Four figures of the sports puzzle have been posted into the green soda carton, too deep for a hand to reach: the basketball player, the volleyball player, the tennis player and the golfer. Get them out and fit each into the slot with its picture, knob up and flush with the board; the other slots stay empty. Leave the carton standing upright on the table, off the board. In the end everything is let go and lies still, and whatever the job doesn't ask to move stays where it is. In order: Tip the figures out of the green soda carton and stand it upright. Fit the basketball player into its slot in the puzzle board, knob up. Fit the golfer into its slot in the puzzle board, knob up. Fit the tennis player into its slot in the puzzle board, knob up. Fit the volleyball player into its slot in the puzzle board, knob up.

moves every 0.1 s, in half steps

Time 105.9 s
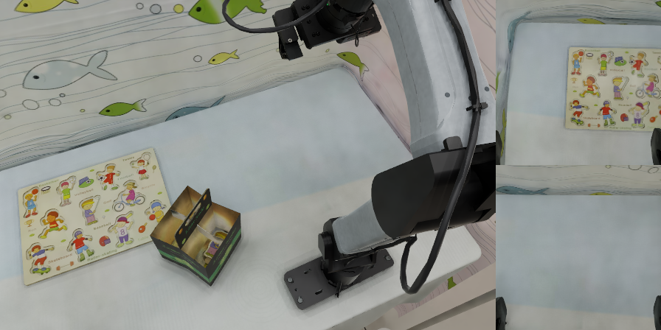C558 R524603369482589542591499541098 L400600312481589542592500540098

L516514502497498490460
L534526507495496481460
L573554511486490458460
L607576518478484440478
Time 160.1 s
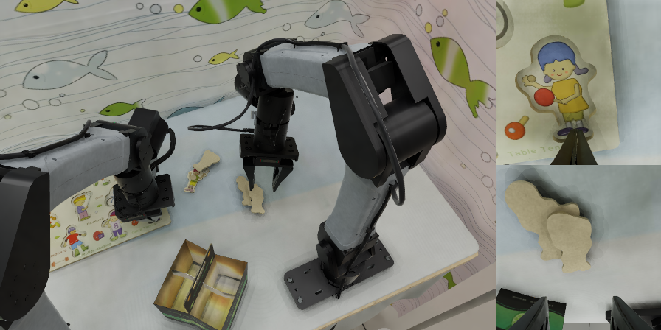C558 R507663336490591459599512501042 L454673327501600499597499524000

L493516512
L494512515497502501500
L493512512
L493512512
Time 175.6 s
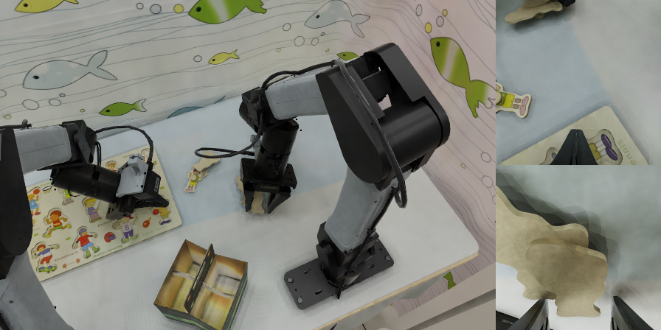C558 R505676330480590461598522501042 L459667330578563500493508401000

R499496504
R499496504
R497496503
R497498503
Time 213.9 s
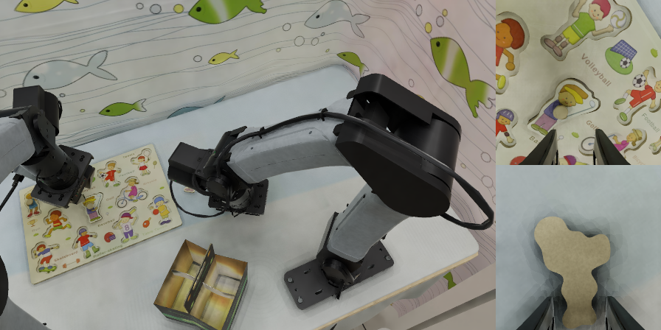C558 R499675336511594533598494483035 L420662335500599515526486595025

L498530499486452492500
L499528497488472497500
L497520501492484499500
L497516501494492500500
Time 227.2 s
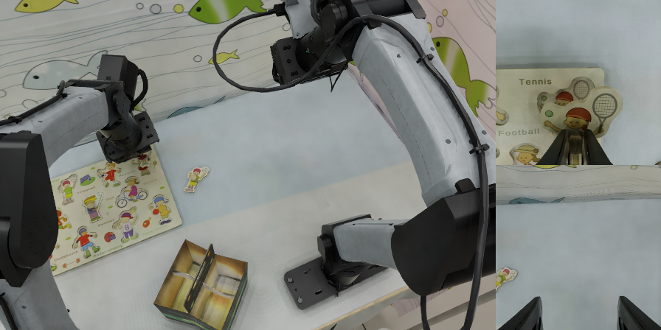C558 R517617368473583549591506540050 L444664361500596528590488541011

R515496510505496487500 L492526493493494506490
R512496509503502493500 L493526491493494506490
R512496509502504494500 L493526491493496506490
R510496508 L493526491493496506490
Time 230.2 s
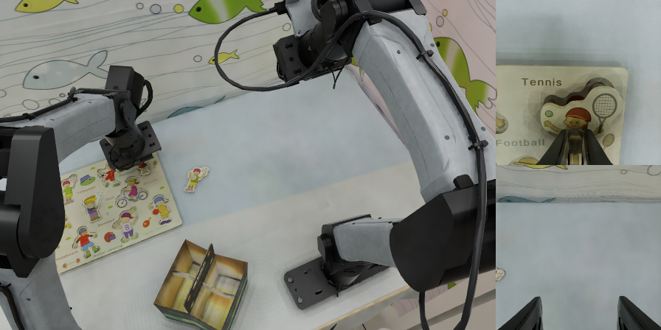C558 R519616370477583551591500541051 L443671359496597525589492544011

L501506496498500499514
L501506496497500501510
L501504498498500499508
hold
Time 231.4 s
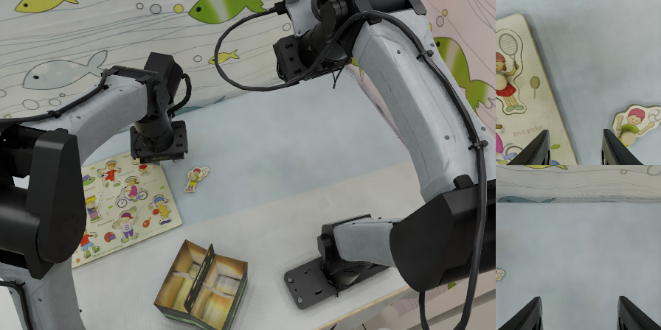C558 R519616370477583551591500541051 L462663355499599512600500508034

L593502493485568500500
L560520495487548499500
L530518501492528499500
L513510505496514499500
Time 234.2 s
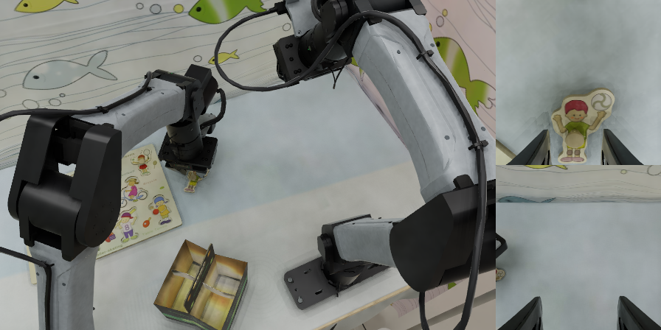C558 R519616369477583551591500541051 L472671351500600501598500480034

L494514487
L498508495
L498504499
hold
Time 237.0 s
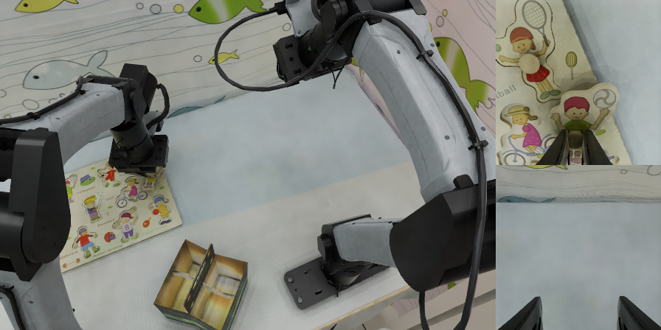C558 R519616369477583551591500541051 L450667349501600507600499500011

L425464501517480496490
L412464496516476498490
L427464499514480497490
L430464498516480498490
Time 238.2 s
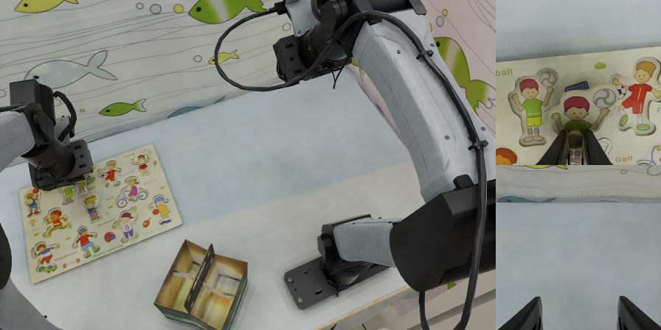C558 R519616369477583551591500541051 L415665345495597522594497533011

L449476493513486505490
L452480492511486504490
L456478491509488504490
L467474496509492504490
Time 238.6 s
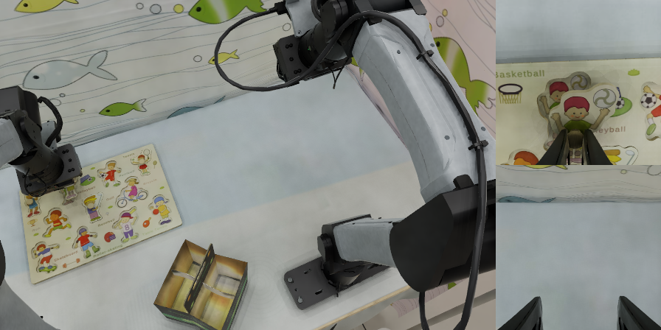C558 R519616369477583551591500541051 L409666343493597524592497539011

L477478499507494503490
L483484500506496502490
L486490499
L486496497502496501490
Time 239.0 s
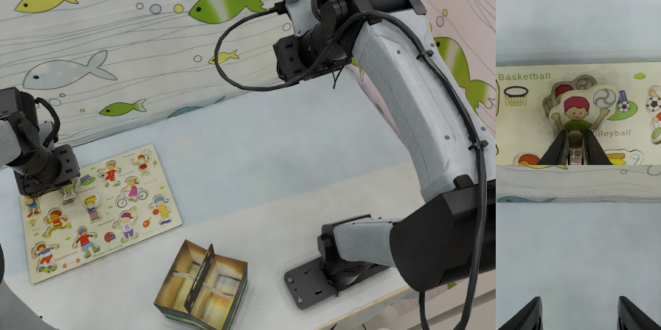C558 R519616369477583551591500541051 L408667343493597525592497540011

L487496495
L486496497
L487498495500496500490
L487498495
L487498495
L486498497
L486496497
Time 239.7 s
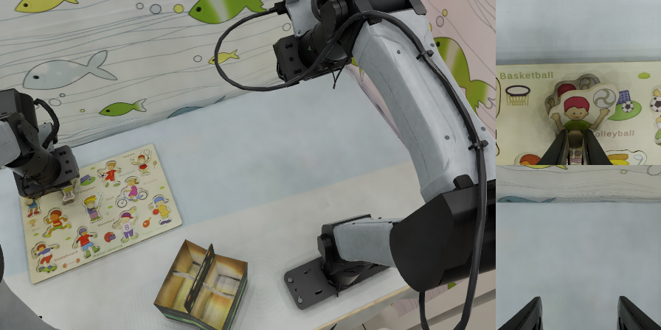C558 R519616369477583551591500541051 L407667342493597524591497540011

L490498498
L494496500
L498496499
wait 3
L497502501497500501490
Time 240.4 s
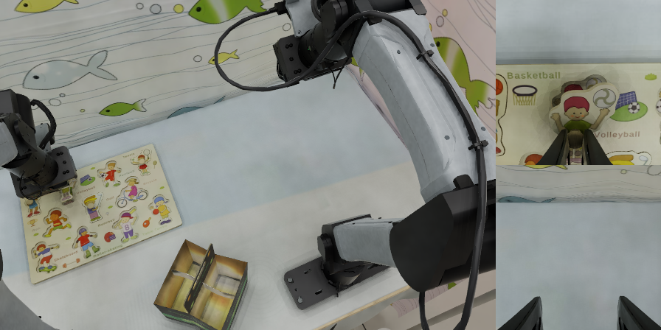C558 R519616369477583551591500541051 L407667342493597524591497541011

L495508502496502500490
L496508505
L495504507
L494498509
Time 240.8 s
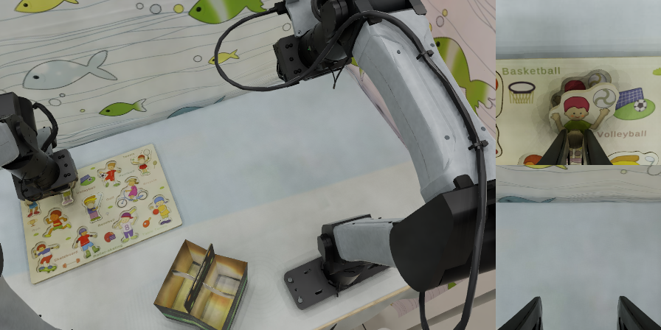C558 R519616369477583551591500541051 L407669341493597521591497541011

L496498509499500502490
L495502507
L495504507
L497500507
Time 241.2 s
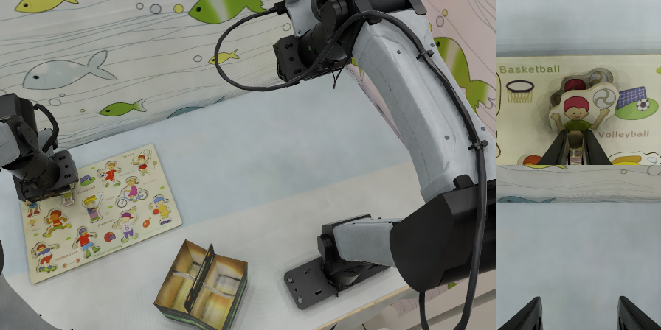C558 R519616369477583551591500541051 L407670341494598520591497540011

L497500507
L498500506
L496500505499500502490
L496500505
L498500506
L498500506
L496500505
L498500506
L499500504
hold
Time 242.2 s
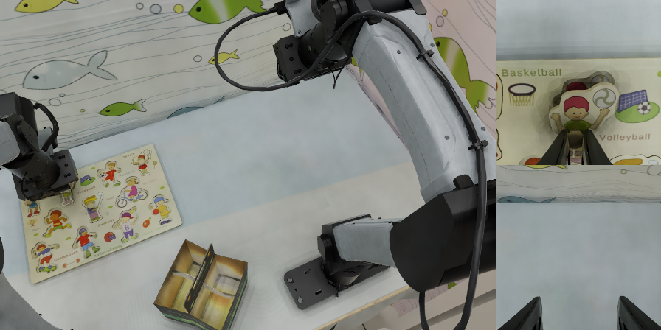C558 R519616369477583551591500541051 L406670341493598520591498541011

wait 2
L500488506504500501490
L497476512507500503490
L497478512508500501490
L500478511508500501490
L502484507506500500490
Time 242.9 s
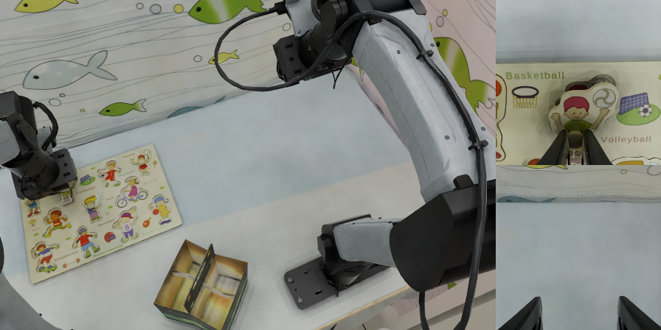C558 R519616369477583551591500541051 L406670342492598520591499541011

L502488507
L502490507
L502490505
L503494503503500499490
L504496501
L504500500
L504502500499500497490
L505504498
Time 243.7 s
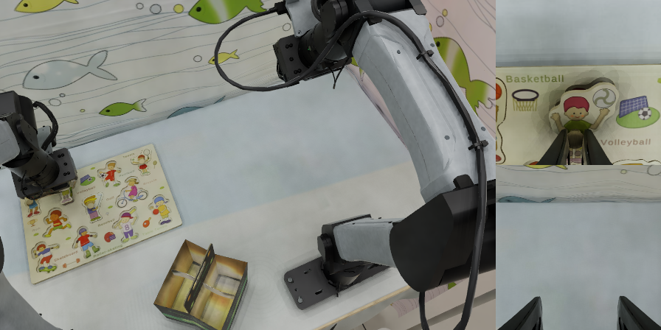C558 R519616369477583551591500541051 L406670342492598521591499541011

L505502498
L506500496
L506500496
L506500496
L506500496
L506500496
L506500496
L506500496
L504500495
L504500495
L504500495
L504500495
L504500495
L501500496
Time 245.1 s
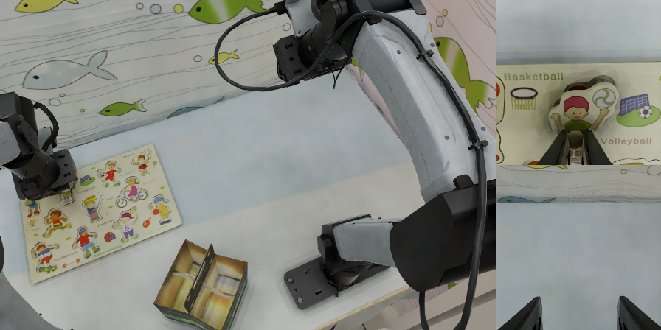C558 R519616369477583551591500541051 L406670342492598521591498541011

hold
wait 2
L501502498500500500509
L501504498
L501506498498500499514
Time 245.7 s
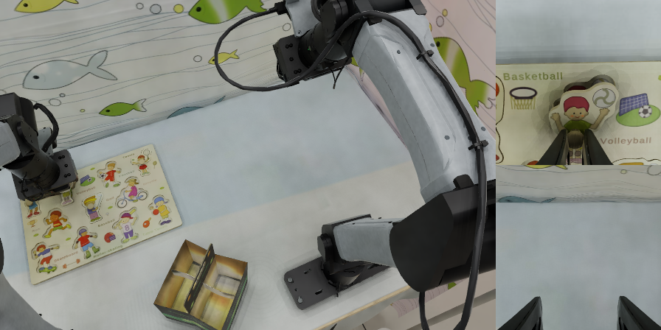C558 R519616369477583551591500541051 L406670341493598521591498541014

L501506498498500499510
L499504502498500499507
L498502506
L496484509506500502500
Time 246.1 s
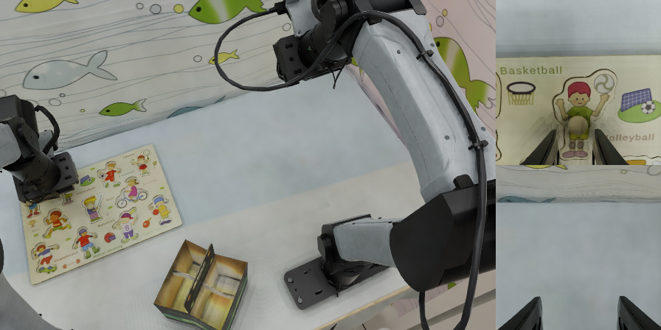C558 R519616369477583551591500541051 L406671340493598520591499541023

L496466516511500504500
L510440508516500508536
L522416504519500512536
L551404484522498515517
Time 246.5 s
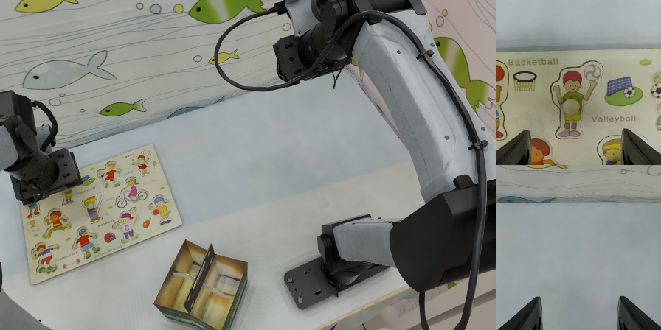C558 R519616369477583551591500541051 L409663339491596526592498540059

L577404468521496517500
L575420461518492514500
L555432470519490512500
L523460485512488509500
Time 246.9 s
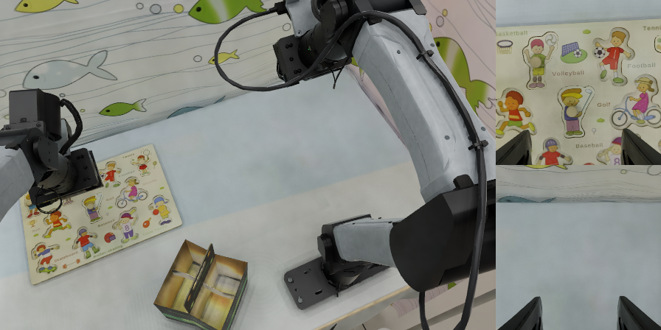C558 R519616369477583551591500541051 L423651333486593535592499538059

L502480494506490507500
L492492503504492506500
L492492503502494505500
L493490506502496505500
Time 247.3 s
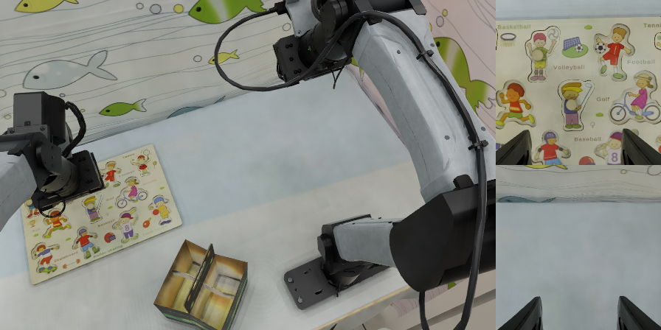C558 R519616369477583551591500541051 L423651332484592535591500541059

L494488509505496504500
L496488509
L496488509
L499488508
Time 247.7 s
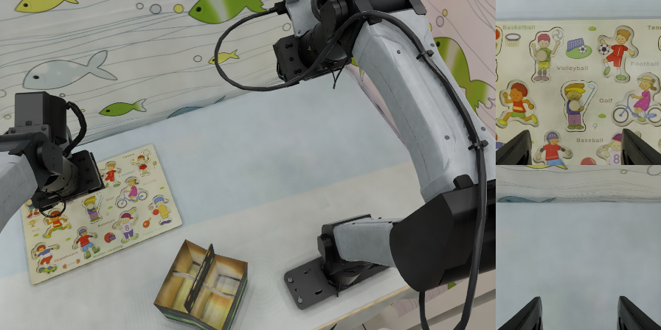C558 R519616369477583551591500541051 L423651332483592534591501542059

L499488508
L499490508
L499490508
L500492506
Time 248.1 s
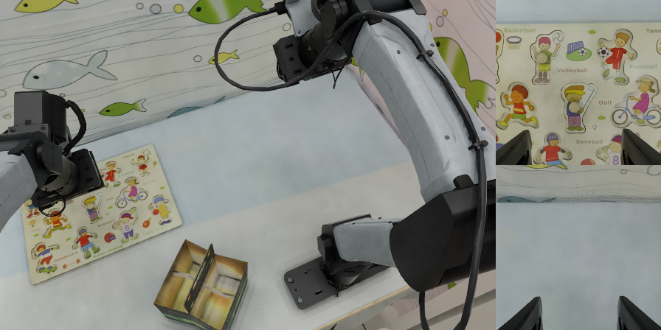C558 R519616369477583551591500541051 L423650332482592535591501542059

L500494504
hold
hold
hold
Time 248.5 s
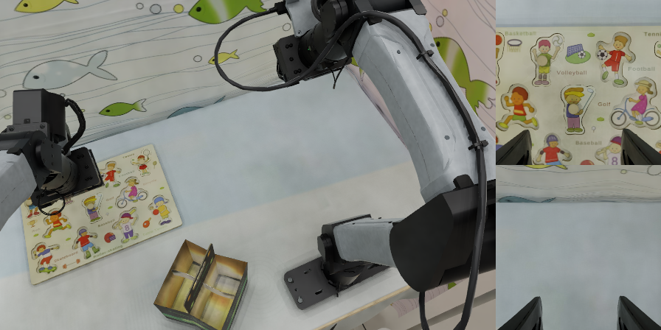C558 R519616369477583551591500541051 L423649333482592536591501542059

hold
hold
hold
hold
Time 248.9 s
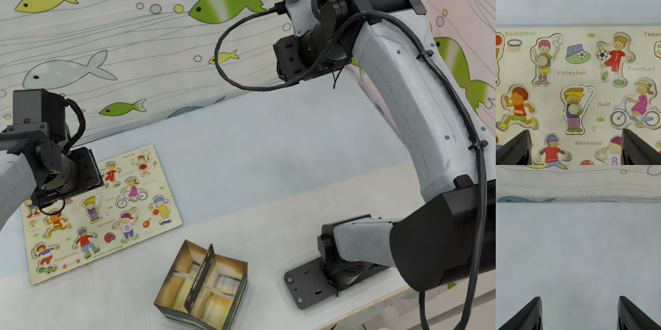C558 R519616369477583551591500541051 L423649333482592536591501542059

hold
hold
hold
hold
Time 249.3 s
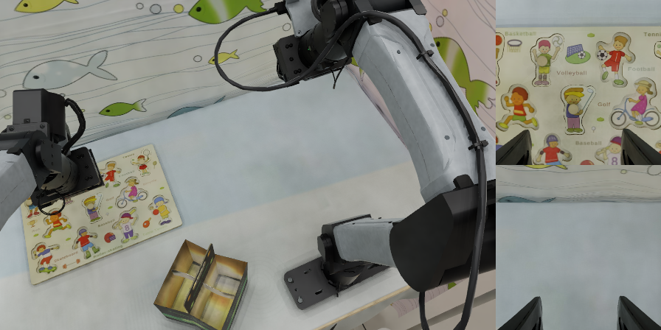C558 R519616369477583551591500541051 L423649333482592536591501542059

hold
hold
hold
hold
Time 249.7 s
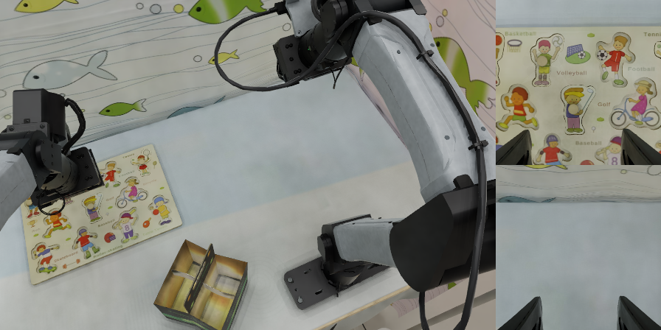C558 R519616369477583551591500541051 L423649333482592536591501542059

done
